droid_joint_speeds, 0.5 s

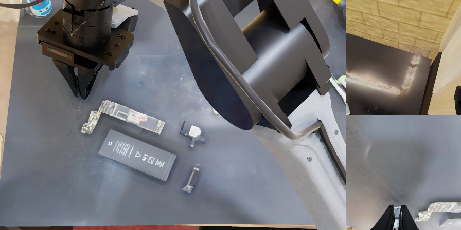R joints 26 138 112 -76 -24 65, 347 10 19, -34 28 -90, -66 -75 1, 7. L joints 18 52 64 -49 14 9, 273 279 292, 81 1 -59, 3 -100 2, 98. Camera 32 -5 700, 33 -12 -94, -32 -95 1

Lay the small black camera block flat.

[0.18, -0.26, -0.20, 0.15, 0.45, 0.23, 0.99, 0.00, 0.00, 0.00, 0.00, 0.00, 0.00, 0.00]
